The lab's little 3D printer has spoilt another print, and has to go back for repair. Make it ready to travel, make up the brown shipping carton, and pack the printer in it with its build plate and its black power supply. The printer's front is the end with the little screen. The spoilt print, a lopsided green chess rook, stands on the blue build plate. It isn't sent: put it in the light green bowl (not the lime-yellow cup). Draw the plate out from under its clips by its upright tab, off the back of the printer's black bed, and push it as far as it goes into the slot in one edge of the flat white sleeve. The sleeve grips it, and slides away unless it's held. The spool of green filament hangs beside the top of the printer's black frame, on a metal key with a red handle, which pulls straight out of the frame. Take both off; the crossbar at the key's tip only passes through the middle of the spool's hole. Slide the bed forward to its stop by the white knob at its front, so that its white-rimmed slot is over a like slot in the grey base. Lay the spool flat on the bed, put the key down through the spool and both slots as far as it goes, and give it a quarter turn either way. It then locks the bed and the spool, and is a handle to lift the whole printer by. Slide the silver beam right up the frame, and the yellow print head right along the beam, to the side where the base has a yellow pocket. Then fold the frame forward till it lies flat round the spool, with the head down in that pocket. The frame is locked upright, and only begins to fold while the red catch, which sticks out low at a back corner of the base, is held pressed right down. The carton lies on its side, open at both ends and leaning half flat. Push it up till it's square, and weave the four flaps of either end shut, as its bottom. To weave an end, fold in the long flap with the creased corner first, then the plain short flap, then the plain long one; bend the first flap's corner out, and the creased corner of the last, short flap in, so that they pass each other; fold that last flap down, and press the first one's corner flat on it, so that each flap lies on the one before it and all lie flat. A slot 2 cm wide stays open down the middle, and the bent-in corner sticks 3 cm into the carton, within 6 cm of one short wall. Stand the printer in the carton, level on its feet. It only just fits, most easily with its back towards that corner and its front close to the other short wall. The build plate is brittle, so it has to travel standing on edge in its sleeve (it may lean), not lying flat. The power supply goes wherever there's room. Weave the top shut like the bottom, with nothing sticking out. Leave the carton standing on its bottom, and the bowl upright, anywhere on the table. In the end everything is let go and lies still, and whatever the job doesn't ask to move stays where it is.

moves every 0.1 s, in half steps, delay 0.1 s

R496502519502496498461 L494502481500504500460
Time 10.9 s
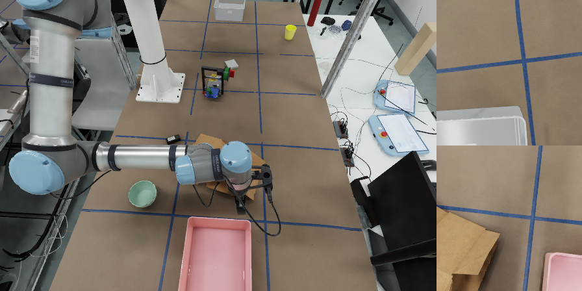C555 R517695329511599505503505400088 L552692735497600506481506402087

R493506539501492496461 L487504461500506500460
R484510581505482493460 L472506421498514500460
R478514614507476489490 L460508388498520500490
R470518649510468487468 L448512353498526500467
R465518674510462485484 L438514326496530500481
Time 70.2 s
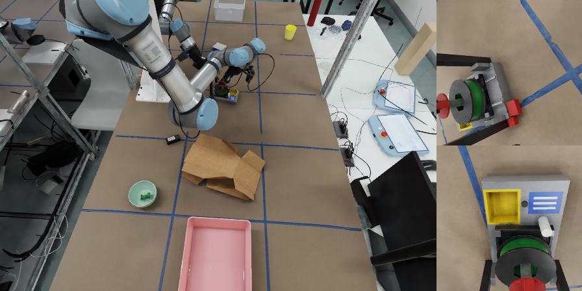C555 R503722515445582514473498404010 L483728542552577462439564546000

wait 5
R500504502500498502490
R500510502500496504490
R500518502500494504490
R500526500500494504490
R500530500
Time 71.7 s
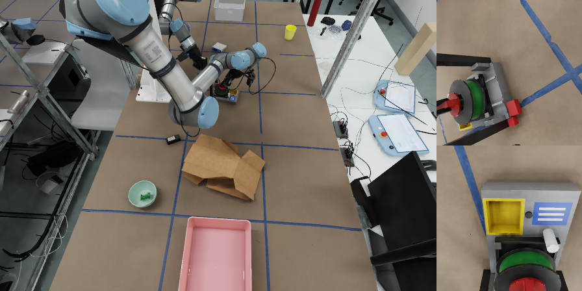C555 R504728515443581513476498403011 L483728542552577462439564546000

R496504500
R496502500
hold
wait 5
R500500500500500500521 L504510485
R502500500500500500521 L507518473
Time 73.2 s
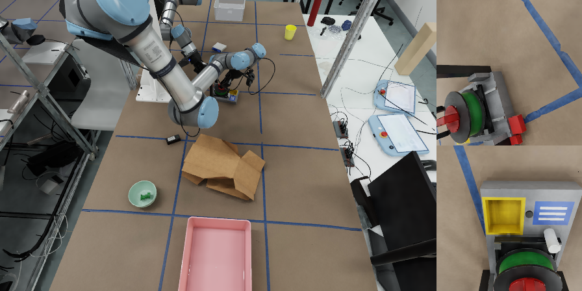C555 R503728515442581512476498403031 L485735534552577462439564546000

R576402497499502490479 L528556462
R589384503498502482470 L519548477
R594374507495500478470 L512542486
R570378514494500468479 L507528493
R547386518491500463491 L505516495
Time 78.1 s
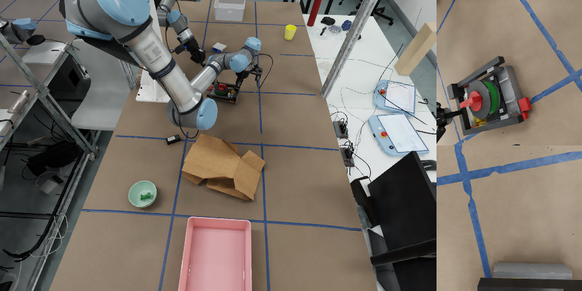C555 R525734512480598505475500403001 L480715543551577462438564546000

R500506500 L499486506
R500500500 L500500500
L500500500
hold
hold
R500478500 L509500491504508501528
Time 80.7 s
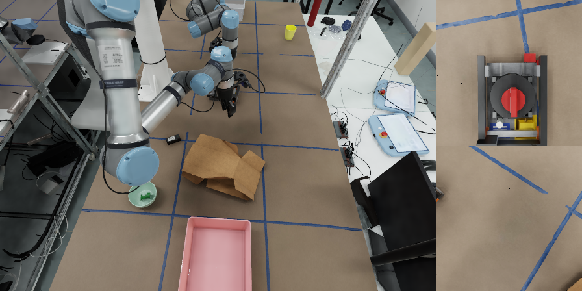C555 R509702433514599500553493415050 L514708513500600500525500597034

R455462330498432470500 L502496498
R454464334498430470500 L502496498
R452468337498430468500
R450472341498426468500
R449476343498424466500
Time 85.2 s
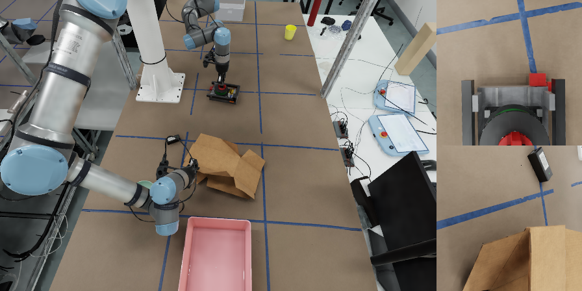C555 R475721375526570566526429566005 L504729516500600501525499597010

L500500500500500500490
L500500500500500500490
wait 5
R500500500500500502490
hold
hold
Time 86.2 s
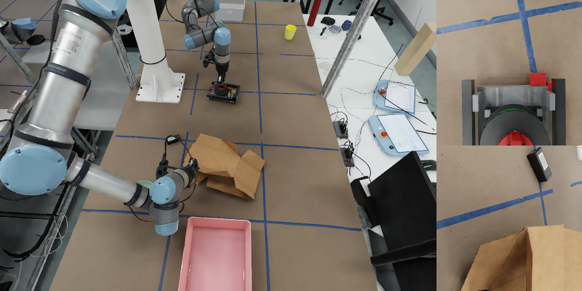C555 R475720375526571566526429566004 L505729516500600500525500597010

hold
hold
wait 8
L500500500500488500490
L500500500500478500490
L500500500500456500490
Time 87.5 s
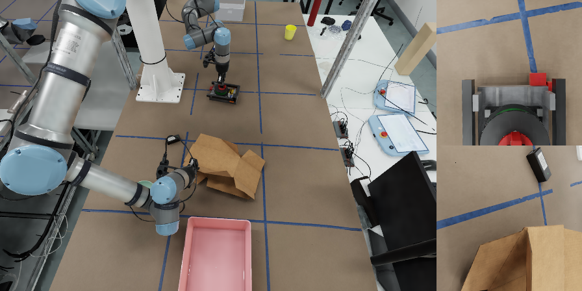C555 R475720375526571566526429566004 L505729516500600500524500597010

L500500500500436500490
L500500500500416500490
L500500500500400500490
L500500500500390500490
L500500500500384500490
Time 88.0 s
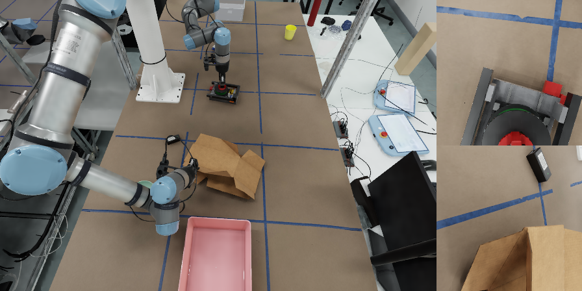C555 R475721375526571566526429566004 L504729516500600500484500599010

L500500500500382500490
L500500502500380500490
L500500502500380500490
L498500502500380500490
L498500500500388500490
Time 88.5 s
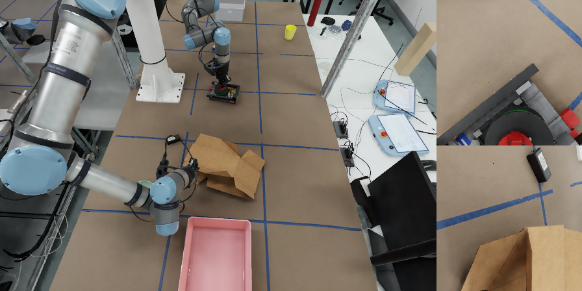C555 R475721375526571566526429566004 L505729516500600500429500570010

L498500500500396500490
L498500500500416502490
L498500500500434502490
L498500500500456502490
L498500500500472502490
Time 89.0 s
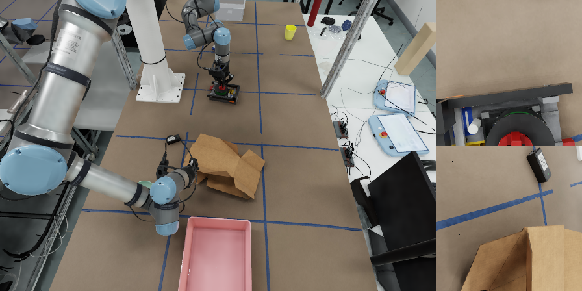C555 R475721375526571566526429566004 L505729516500600500405500531010

L498500502500486502490
L498500502500492502490
hold
hold
hold
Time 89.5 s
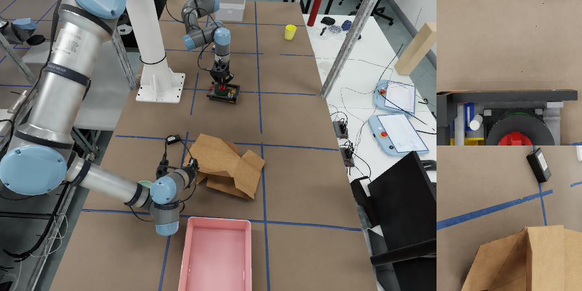C555 R475720375526571566526429566004 L504729516500600500403500525010

L498480502
L498462502
L510450513
L523438521
L550450550
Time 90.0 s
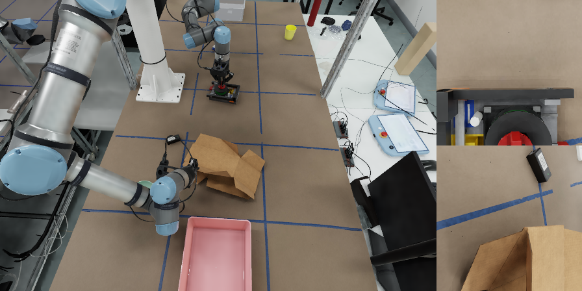C555 R475720375526571566526429566004 L504727517499600501403499525010

L576462575
L597478605
L614486623
L623488634
L630490639
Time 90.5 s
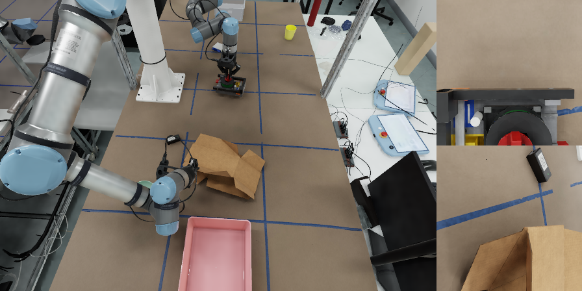C555 R475720375526571566526429566004 L517722531499600501403499525010

L632490641
L634492643
L634492643
L635492645
L635494647
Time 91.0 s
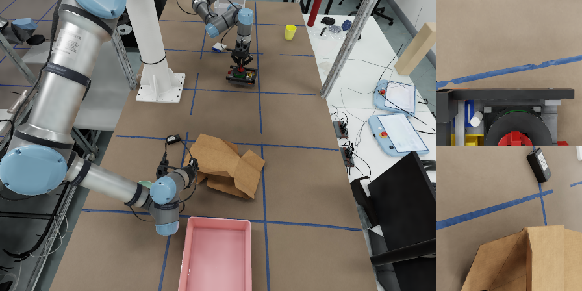C555 R475720375526571566526429566004 L537722552499600501403499525010

L635494647
L633494647
L633494645
L633494645
L635494645
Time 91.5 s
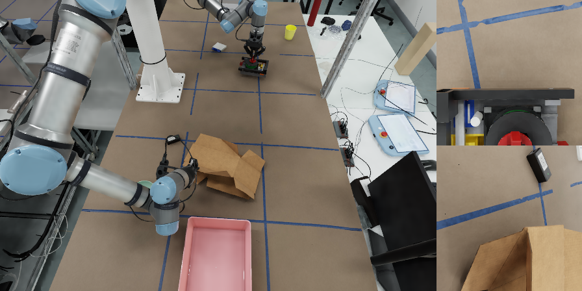C555 R475720375526571566526429566004 L557722574499600501403499525010

L635492645
L635492645
L623496634
L612498623
L586514594
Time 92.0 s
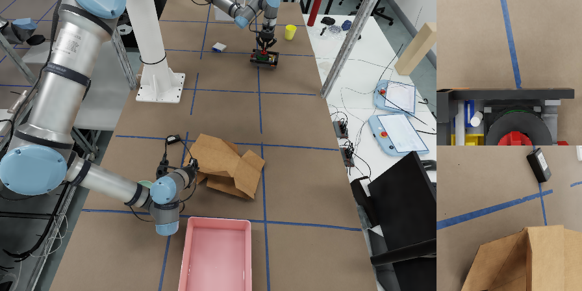C555 R475720375526571566526429566004 L577722595499600501403499525010

L563526569
L539536542
L523540521
L513528508
L508516501
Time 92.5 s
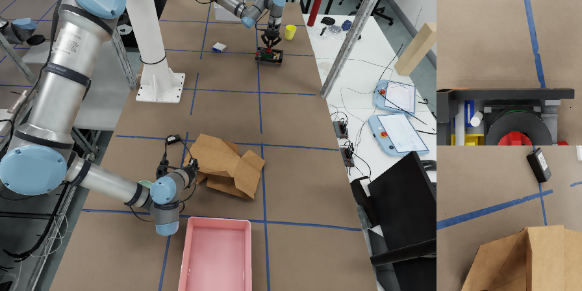C555 R475720375526571566526429566004 L584727604499600501403499525010

L503508496498500498522
L500506496500500498522
L500502496500500498522
L500500498500500500522
L500498500500500500518
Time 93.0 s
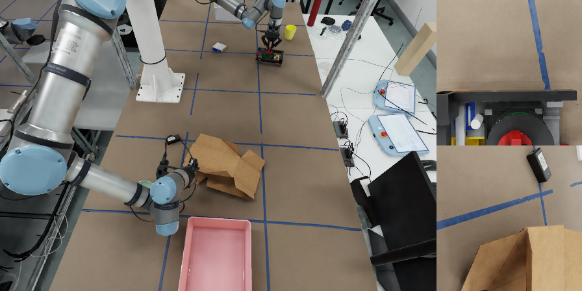C555 R475720375526571566526429566004 L585729603500600500403500525022

hold
hold
hold
R492512503 L500476500
R487522508 L500454500
R488522530 L495436493500496502484
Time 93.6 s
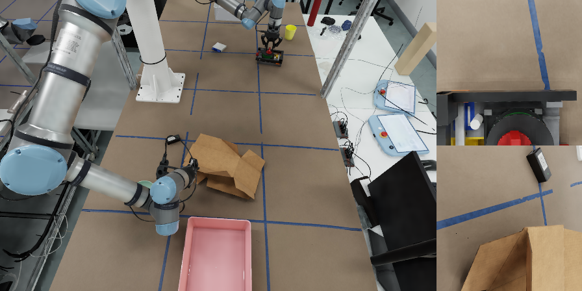C555 R475721376526571566526429566004 L584728603500600500403499525032

R492518549 L490426487502492502484
R500512585 L474436465507478507467
R506506616500498500497 L461448442511464511467
R511504638500492500497 L441460415516450514476
R513502652500488500497 L427470394520438518483
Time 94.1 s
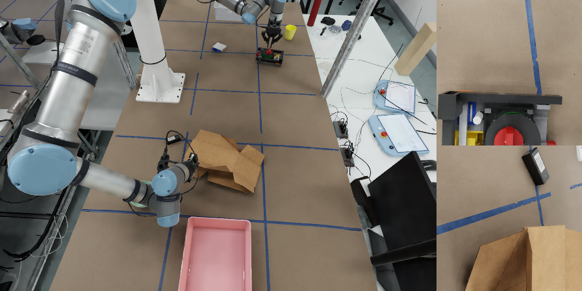C555 R475723387526570566526429566004 L581718599496600503401496514008

R512500660500484500497 L415474379525430519492
R512500664500480500497 L410476372527426521500
R509500668500480500497 L407476368527424521500
R507500668500478500497 L405478367527422523500
R503500669500478500497 L403478365527422523500
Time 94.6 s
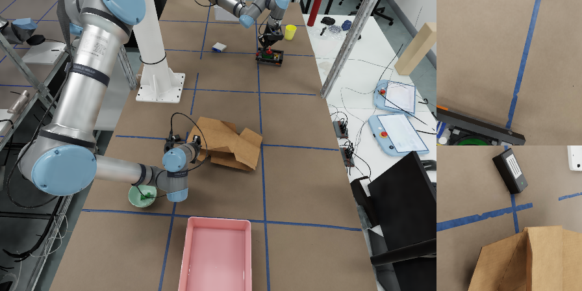C555 R477723411519571568520429568004 L568715580483598512404486476000

R501500669500478500497 L403478365527420523500
R496500668500478500497 L403478363527420523500
R494498668500478500497 L403478363527420523500
R490498668500478500497 L403478363527420523500
R488498669500478500497 L403476363527422523500
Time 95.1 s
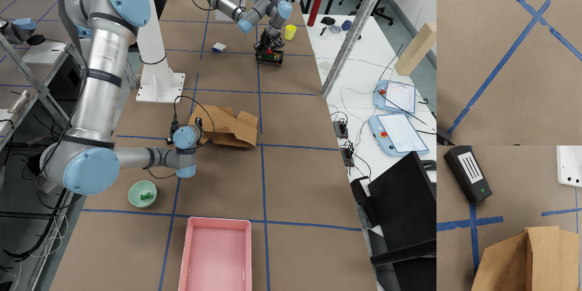C555 R477724436511571570512429570004 L554711560465593514424482437000

R484498667500480500497 L403476363527422523500
R480500668500480500497 L403476363527422523500
R478500668500480500497 L405476363527420523500
R474500666500480500497 L404478361527420525500
R472498667500478500497 L404478361527420525500
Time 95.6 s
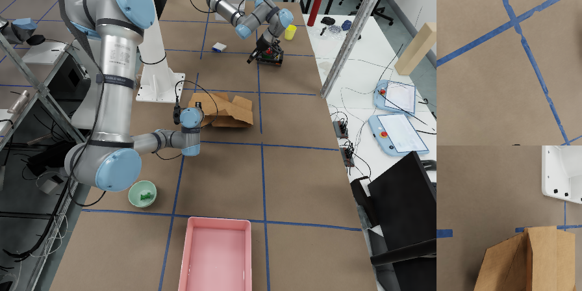C555 R474724462504571571504429570004 L540708540450586509459485410000

R468498665500478500497 L404476361525420525500
R467498661500480500497 L410478370525426523500
R465498655500480500497 L417480379523432521500
R470498633500484500497 L431482400518444516500
R473498610500486500497 L446486420516456512500
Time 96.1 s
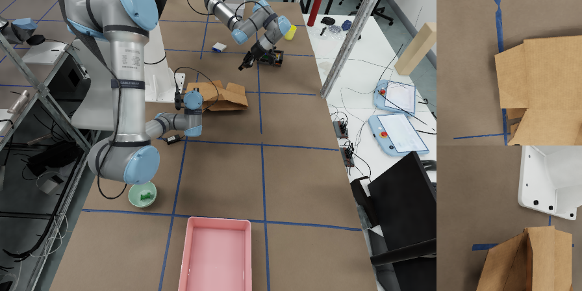C555 R470724483497571571497429571004 L528705522439579499494494400000

R481500575500492500497 L463490446509470509500
R487500546 L476494465507482505500
R493500525 L485496480502490504500
R496500513 L492498487
R497500506 L495498493
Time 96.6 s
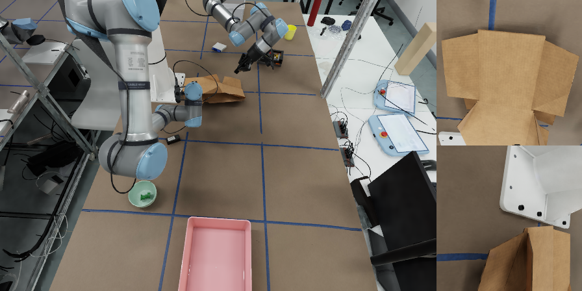C555 R468724495494571571494429570004 L522704514436577493510500401000

L497500494
L498500496
hold
hold
hold
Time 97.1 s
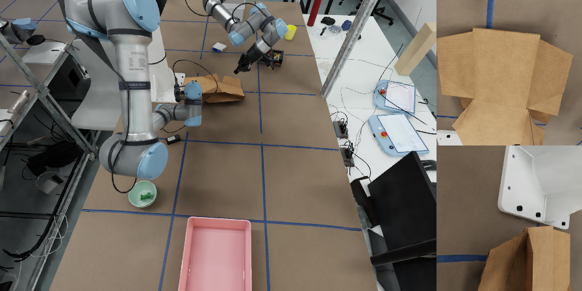C555 R467724495494571571494429570004 L522704514436577493511500401000

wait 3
L512518501501502496500
L524534501501502490500
L548570500504502479500
L571600501505502471500
L591630501506502463500
L607650501505502457500
L603652500505502457500
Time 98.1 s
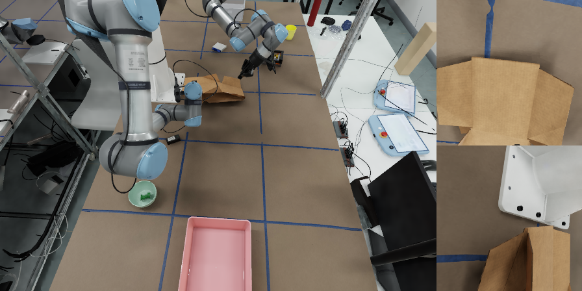C555 R467723495494571571494429570004 L531717514446584495509500400000

L597650500505502457500
L566634500502500468500
L538620499501500478500
L512602499501500488500
L494590499501500494500
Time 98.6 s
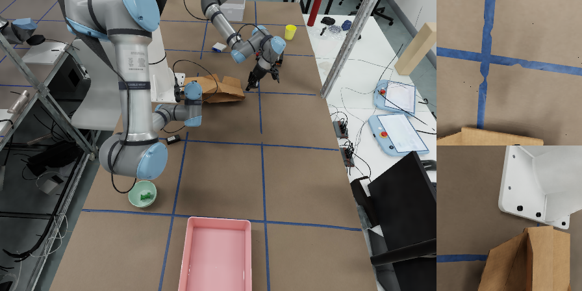C555 R467723495494571571494429570004 L542736514461592497509500400000

R515490494502500500497 L490564499
R529480486504500501497 L492542499
R544468484506500501497 L496522500
R556458483506500503497 L498510500
R561452490502500502497 L498506500
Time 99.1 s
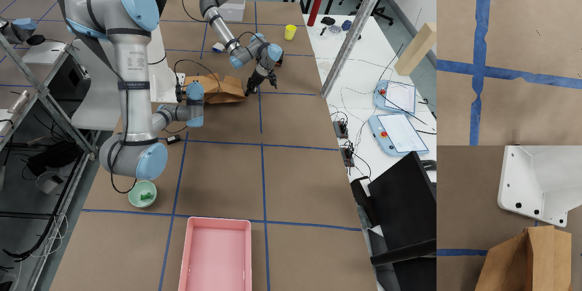C555 R471721494493569572495428569004 L541745514463593497509500400000

R562448496496500500497
R557450503486500500497
R553450508478500499497
R548456510469500498497
R544460511465500496497
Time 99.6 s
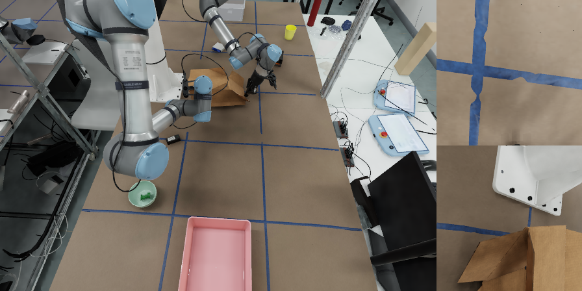C555 R479714493493572569495431572004 L541746513463593497509500400000

R542464511461500497497
R540468511459500497497
R540470511457500497497
R540474511457500495497
R540476511457500495497
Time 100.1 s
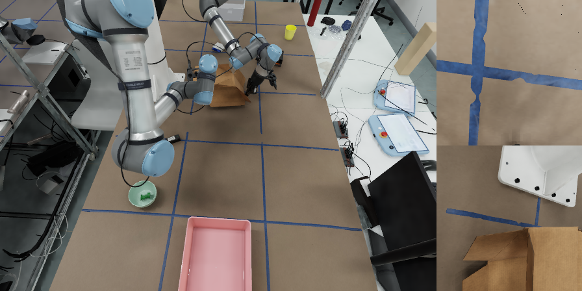C555 R486709496494586551494449586004 L541746513463593497509500400000

R540478511457498495497
R540478511457498497497
R540480513457498497497
R538482512459500497497
R536486512461500497497
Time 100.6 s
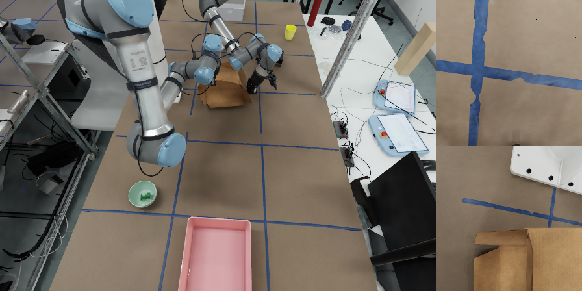C555 R492706498496595530493470595004 L541746513463593497509500400000

R533488510465500496497
R529492510469500498497
R525494509471500497497
R523496509474500499497
R521498509476500499497
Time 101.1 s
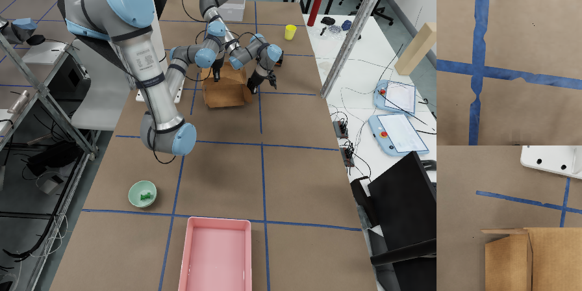C555 R496705499497599515493485599004 L541746513463593497509500400000

R521498507478500499497
R515500506484498498497
R511500505488498499497
R504500503494498499497
hold
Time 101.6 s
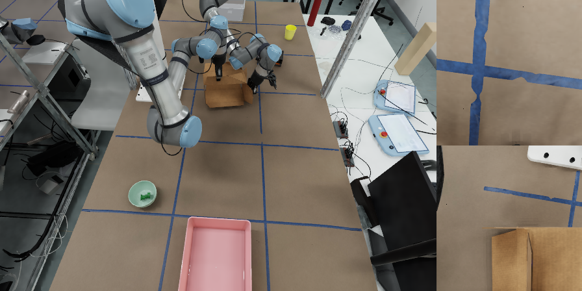C555 R499704500498600504492495600004 L541746513463593497509500400000

hold
hold
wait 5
L516484500
L532468502
L560434509500504498500
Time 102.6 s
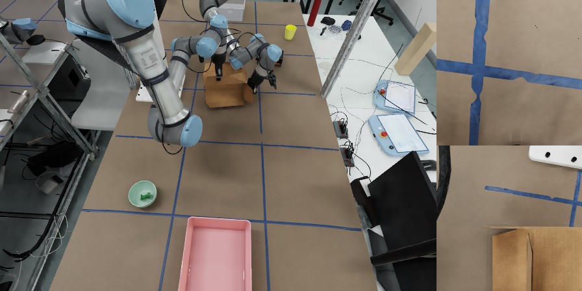C555 R499704500498600504492496600004 L541745514463593497508501400000

L586404514497510494500
L606374523497520490500
L616352528494530485500
L619338536494538481500
L622332543493544477500
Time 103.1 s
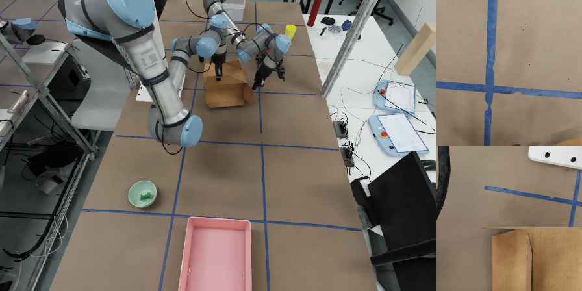C555 R499704500498600504492496600004 L555729517466594499499499400000

L615330552493552475500
L610332559493556473500
L595342569490562469500
L582352577490564467500
L556370578490566467500
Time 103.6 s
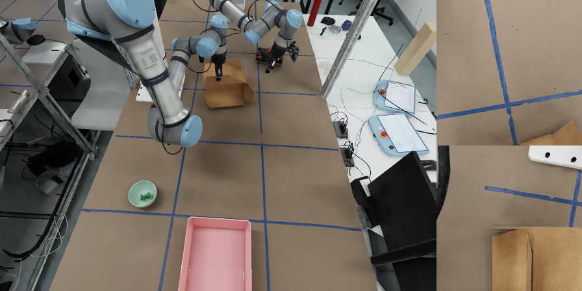C555 R499705500498600504492496600004 L570705524480598502470496405000

L536388578492566467500
L511414577490564467500
L493434575486562467500
L469458576476560467500
L449474577464560466500
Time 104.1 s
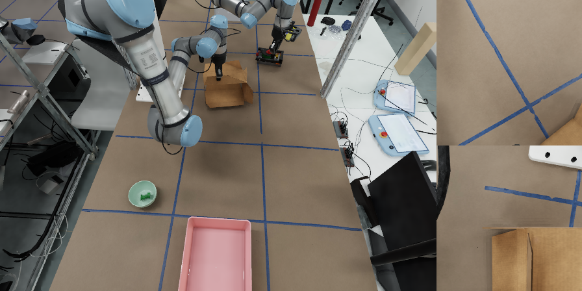C555 R499704500498600504492496600004 L573691535497600499439498421000

L423496578454560467500
L399512579448560468500
L377530578446558468500
L358546574446556470500
L348558571448554474500
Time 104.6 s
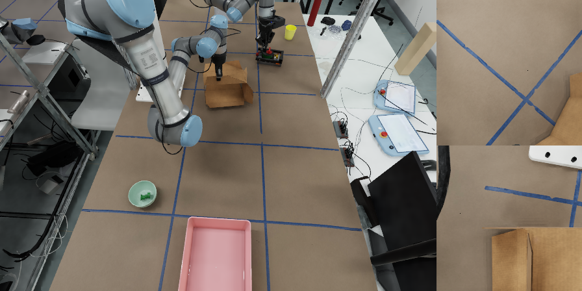C555 R499705500498600504492496600004 L560693546510596473417493444000

L341566568450550474500
L337576566455548475500
L334582563457546477500
L330590561459542479500
L330594559461540479500
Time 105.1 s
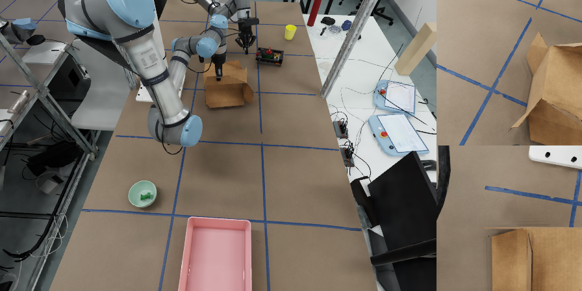C555 R499705500498600504492496600004 L538703555512586450406493467000

L337592554465536480500
L347588549468532482500
L376576541474526487500
L401562534479520491500
L434542524487514494500
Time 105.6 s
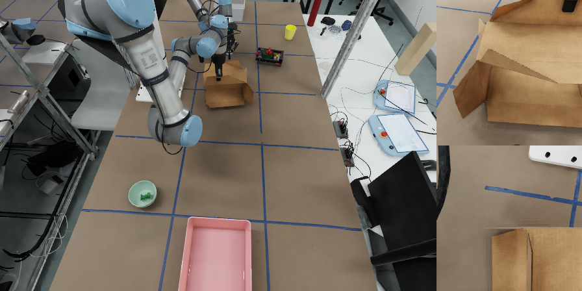C555 R499705500498600504492496600004 L513718563508573432401499487000

L462526517491508495500
L479514511
L491508505
L496506502
L500504502
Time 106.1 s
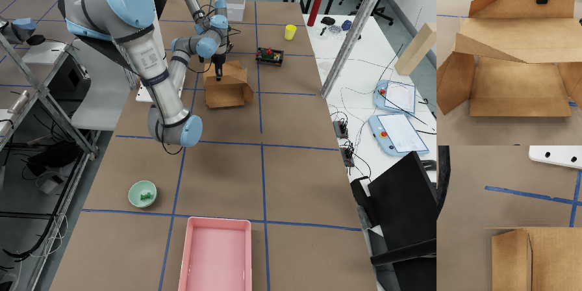C555 R499704500498600504492496600004 L508721565507570429400500491000

hold
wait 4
L518496500
L536494500
L571488491
L600482480
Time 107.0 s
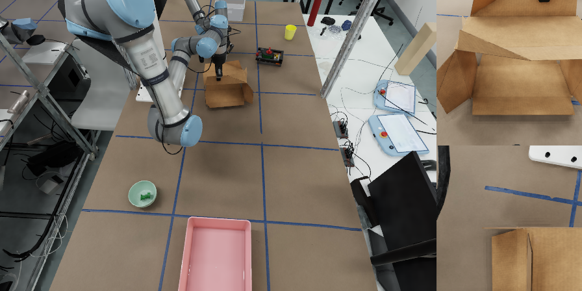C555 R499704500498600504492496600004 L511721565507570429400501491000

L625478465500500502500
L642476454
L650476443
L653476435
L640478428
